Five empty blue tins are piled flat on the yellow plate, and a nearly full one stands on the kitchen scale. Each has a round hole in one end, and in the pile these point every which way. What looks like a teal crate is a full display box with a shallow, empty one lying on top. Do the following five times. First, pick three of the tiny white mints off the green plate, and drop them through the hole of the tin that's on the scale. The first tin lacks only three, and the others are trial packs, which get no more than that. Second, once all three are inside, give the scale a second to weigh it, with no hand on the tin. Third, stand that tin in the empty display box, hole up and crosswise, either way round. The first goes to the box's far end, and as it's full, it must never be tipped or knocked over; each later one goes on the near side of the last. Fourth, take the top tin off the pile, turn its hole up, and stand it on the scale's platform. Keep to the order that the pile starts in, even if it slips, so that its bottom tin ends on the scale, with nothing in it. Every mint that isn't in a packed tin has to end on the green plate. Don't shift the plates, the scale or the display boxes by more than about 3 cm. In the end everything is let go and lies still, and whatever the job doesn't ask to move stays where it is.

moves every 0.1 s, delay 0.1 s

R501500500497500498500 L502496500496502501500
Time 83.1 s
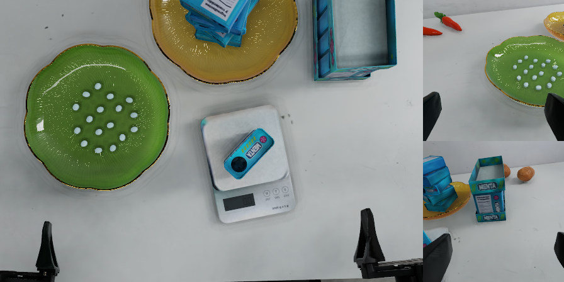C588 R563664228489525596599512508100 L420670221502537593599509494100

R501501500494500495500 L505492500492503503500
R501501499490499492500 L508485503487506504500
R501499499488498489500 L512479506484508506500
R500498500486496488500 L515479510482510506460
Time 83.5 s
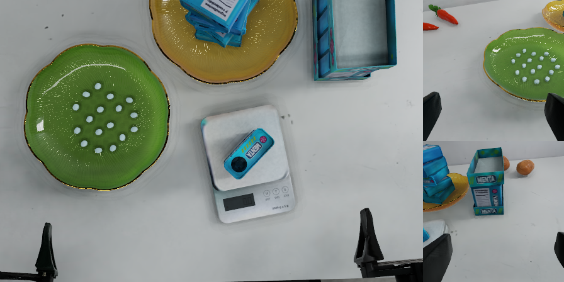C588 R564665228490535593600506508100 L422667222505549587599511488100

R500498501485495488500 L515480513481510507460
R498498501484494488500 L516485516480511508460
R497499502484493488500 L518487519480512508460
R496499502484491488500 L521492521480512507467
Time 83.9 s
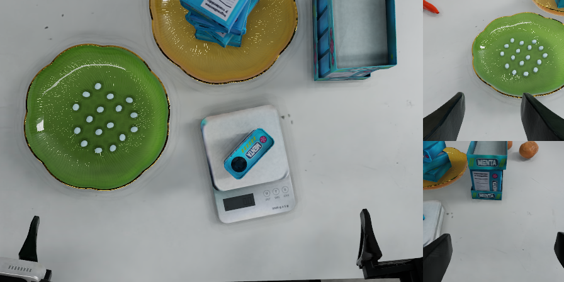C588 R563664228491552585599496513100 L427661226509568572595516473037

R495498503484489489500 L522495523481511506483
R494497505485488490500 L524500524481511507500
R493496506486486491500 L524503526481512508500
R491496507486485494500 L525509526481512508500
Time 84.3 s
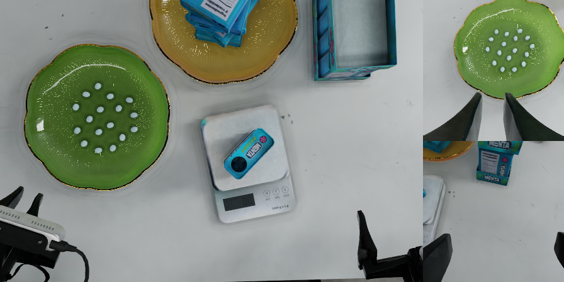C588 R561664229489567573596488526100 L433660235512583554590514458020

R489495509487483496500 L526513527481513508500
R488494510488482498500 L527518525482513508500
R488494511489482499500 L528522524482513508500
R492495508493487499500 L521516515488509505500
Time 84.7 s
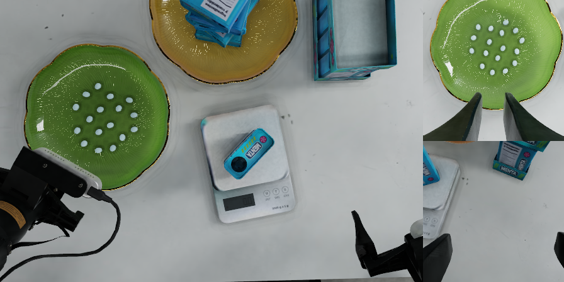C588 R558662231479578559589490545100 L441667244510594532582511443020

R493495509494488500500 L521519513488508505500
R493495511494487501500 L523524514487509505500
R493495511495488501500 L521522513488508505500
R493495510496488502500 L519524510489508505500
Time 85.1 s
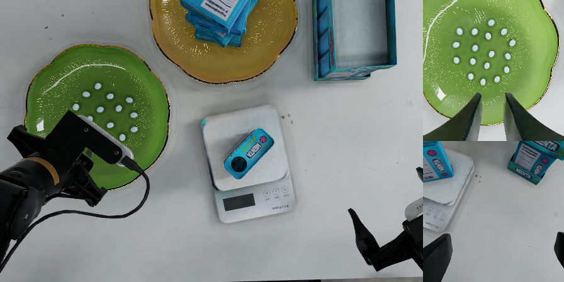C588 R555661235471582550581493558100 L448675249506598516576506435020

R494495509497489502500 L517524507490508504500
R495495509497490503500 L516524506491507503500
R495495508498492502500 L514521505492506503500
R497496506499494502500 L512514504494504502500
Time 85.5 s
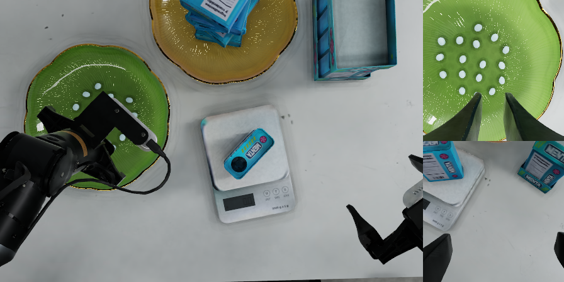C588 R554660237465582544575497566100 L452683252503600507571503430020

R497497505499495502500 L510511502495503501500
R498497505499496502500 L508510501496503501500
R498497504499496502500 L508510500497503501500
R498497504500496501500 L508509500497503500500
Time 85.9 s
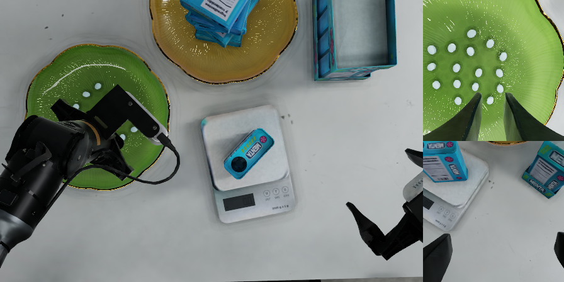C588 R553659238462582542573498569100 L453686253502600504569501428020

R498498504500496501500 L508508501497502500500
R498498504500497501500 L507508502497502500500
R498497504499497502500 L508508502497502500500
R498497503 L507506500
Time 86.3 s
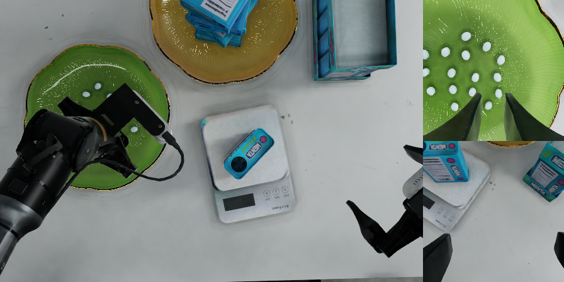C588 R553659240461582541571498571100 L454689253501600501568500427020

R499498502 L506503500
L505501499
L505501499
R499498501 L504501499
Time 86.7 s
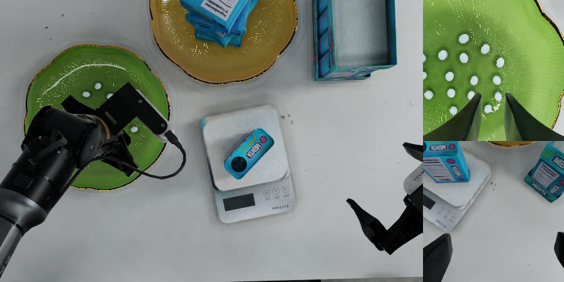C588 R553660240460582540570500571100 L454689253501600501568500426020

L504501499
L504500500
L502500500
hold
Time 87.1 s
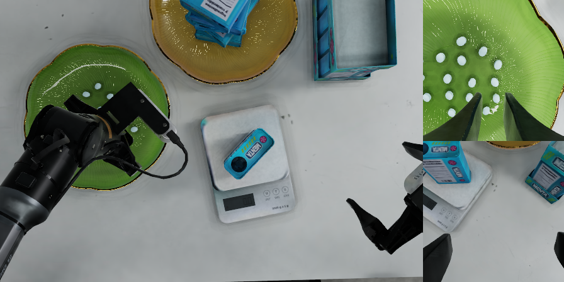C588 R553659240459582539570501572100 L455689253502600500567499426020

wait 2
L500503499
L500506499
L500509499
L500510499
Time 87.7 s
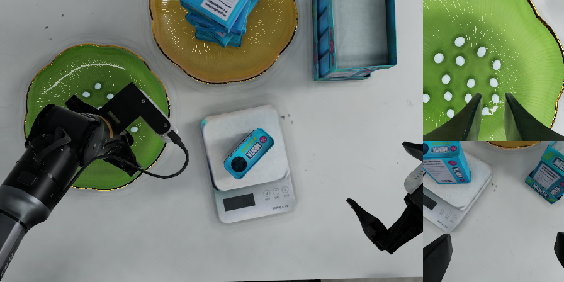C588 R553659240459582539570501572100 L455690253502600499567498426020

L500512499
L500511500
L500511500
L500511500
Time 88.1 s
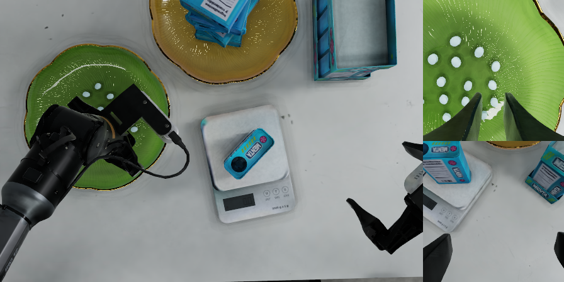C588 R553659240459582539570501572100 L455693253501600498567498426020

L500512499
L500512499
L500512500
L500509500
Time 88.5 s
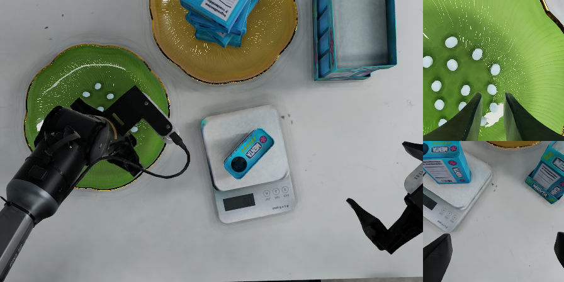C588 R553659240459582539570501572100 L455696252501600498567498426020

L500509500
L499510500
L500509500
L500509500
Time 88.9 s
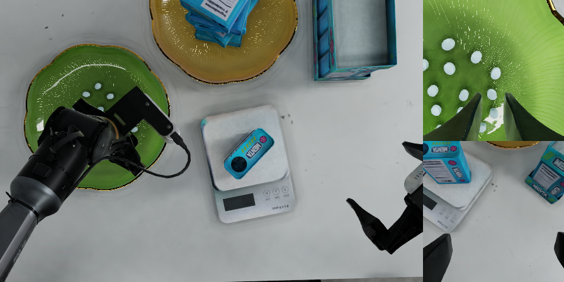C588 R553659240459582539570501572100 L455698252501600498567498426020

L499509500
L499510499
L499511499
L499510500
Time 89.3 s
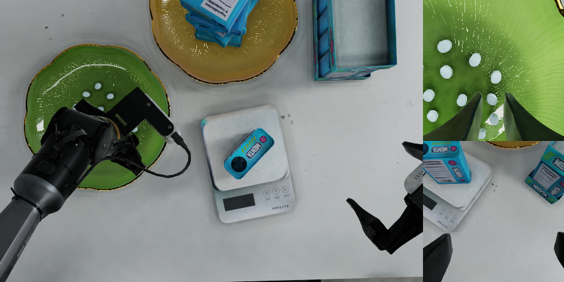C588 R553659240459582539570501572100 L455700252501600498567498426020

L500510500
L500507500
L500506500
L500500500
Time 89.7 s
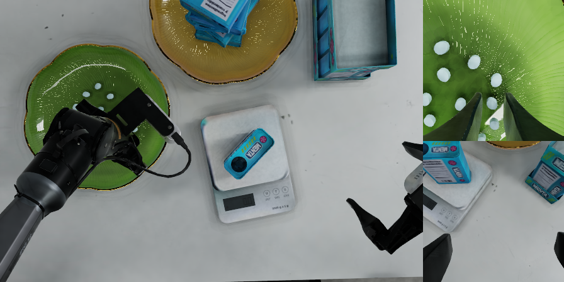C588 R553659240459582539570501572100 L455701253502600499567498426020

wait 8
L500501500500500500487
L500501500499500500487
L500501499499500500495
hold
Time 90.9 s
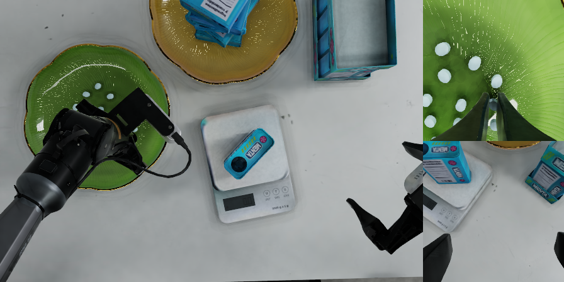C588 R553659240459582539570501572100 L455701253502600499567498426006

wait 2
L503489498
L507477497501500499500
L519461495503501497500
L530448494505501494500
L538442492506501493500
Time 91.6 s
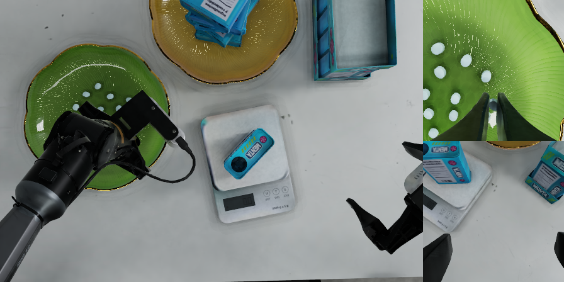C588 R553659240459582539570501572100 L460693251504600500565498424006

L541442490507501492500
L542443488507501492500
L543445487507500492500
L545447487506500492500
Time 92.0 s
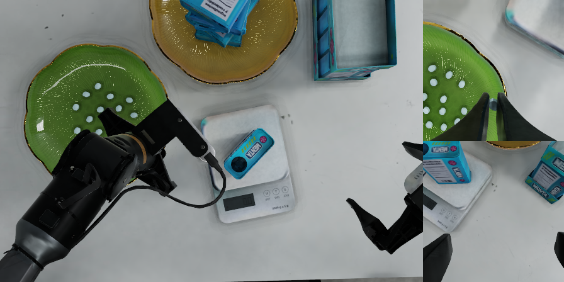C588 R553659240459582539570501572100 L477675247513599508563498423006

L547449486507500492500
L542459487506500494500
L534470490505500495500
L526478494505500496500
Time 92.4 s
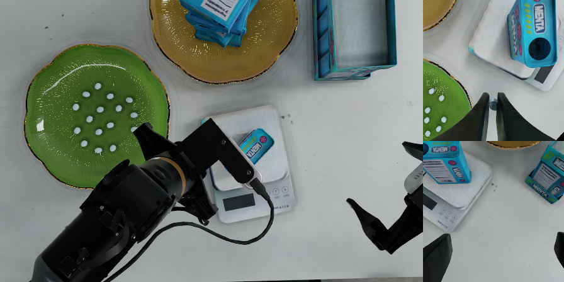C588 R553659240459582539570501572100 L490665243519597512562497422006

L520484496504500497500
L515488498503499498500
L512494499503499499500
L510498500
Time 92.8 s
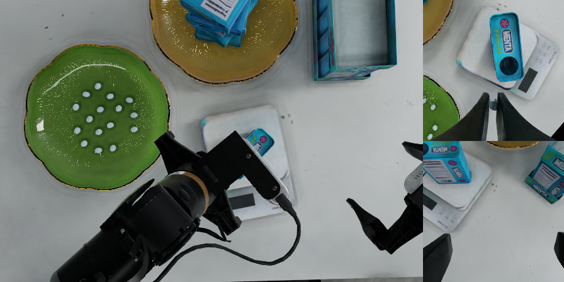C588 R553659240459582539570501572100 L496662241522597514562498421006

L509500501
L509499503503499499500
L509498504503499498500
L510498504503499498500
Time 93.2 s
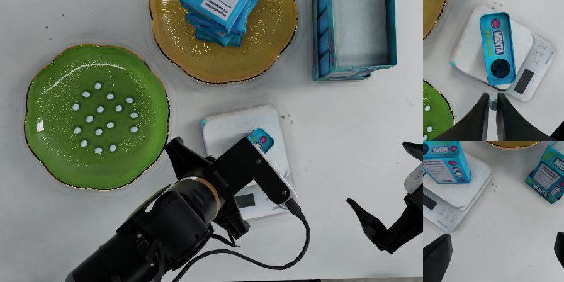C588 R553659240459582539570501572100 L498664240520597514562498421006

L510498504503499498500
L508496505503499498500
L505494506504500498500
L504493506504500498500
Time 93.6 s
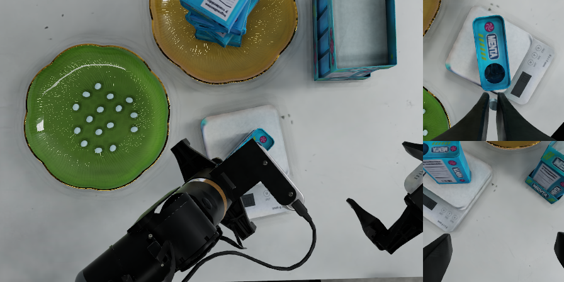C588 R553659240459582539570501572100 L500665239520597514562498421006

L503493506503500498500
L503493505503499498500
L503493505503499498500
L502494505503499498500
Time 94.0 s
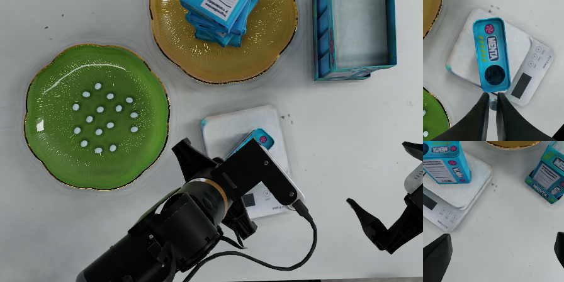C588 R553659240459582539570501572100 L501665240521597515562499422006

L502495503
L501496502
L500497501
L500497500
